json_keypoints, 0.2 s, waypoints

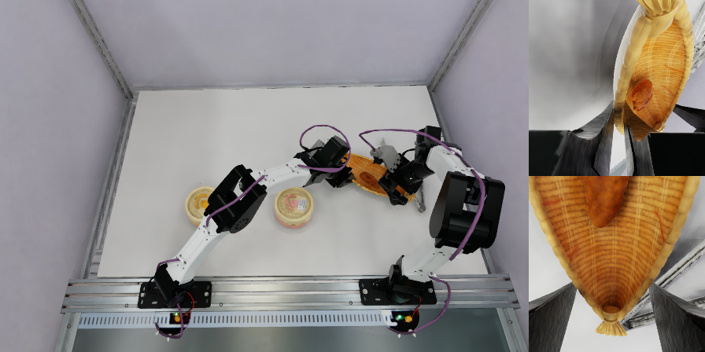R 290 -360 33, 18 24 -95, 78 -63 -2, 77. L 347 -223 27, 39 -57 -73, 41 -60 69, 7. Camera -172 36 968, 49 2 -87, -1 -100 -2
{"right": {"points": [268.2, -388.8, 147.3, 252.0, -329.2, 33.7, 327.0, -390.0, 32.1]}, "left": {"points": [300.5, -154.8, 114.0, 352.8, -231.1, 36.4, 341.5, -214.7, 17.5]}}

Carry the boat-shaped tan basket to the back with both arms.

{"right": {"points": [268.5, -388.8, 147.4, 267.4, -341.9, 33.5, 311.0, -377.2, 32.3]}, "left": {"points": [300.3, -154.6, 113.6, 351.2, -228.7, 33.5, 342.9, -216.8, 19.7]}}
